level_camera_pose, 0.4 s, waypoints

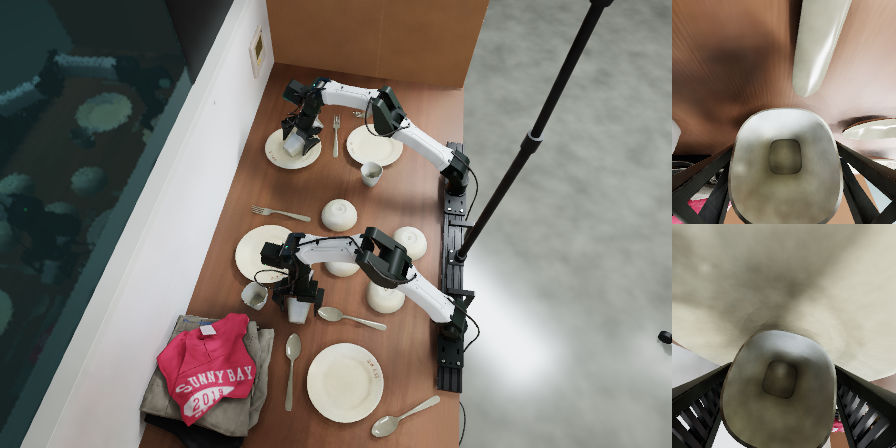R -145 1214 1083, -41 88 -26, 75 16 -65, 94. L -106 1223 464, -5 90 -44, 99 1 -11, 95. Camera 1252, 0 85 53, 100 0 0
R464804521459588474575516435094 L473806366495590456599501489095

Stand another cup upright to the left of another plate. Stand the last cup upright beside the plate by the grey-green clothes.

R464803521459588474575516435054 L473805366495590456599501489054
